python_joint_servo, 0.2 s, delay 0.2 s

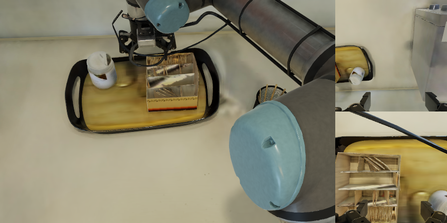R joints 118 -48 59 -101 -90 23, 617 77 141, 0 0 -100, -9 100 0, 87. L joints 73 -126 111 -102 -82 -15, 372 464 424, 48 0 -88, 0 100 0, 88. Camera 0 0 855, 53 3 -85, 1 -100 -2
right.servo_j([2.055, -0.833, 1.025, -1.758, -1.573, 0.399])
right.gripper.move(0.087)
left.servo_j([1.277, -2.205, 1.941, -1.787, -1.437, -0.253])
left.gripper.move(0.088)

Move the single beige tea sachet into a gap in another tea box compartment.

right.servo_j([2.061, -0.828, 1.020, -1.761, -1.576, 0.404])
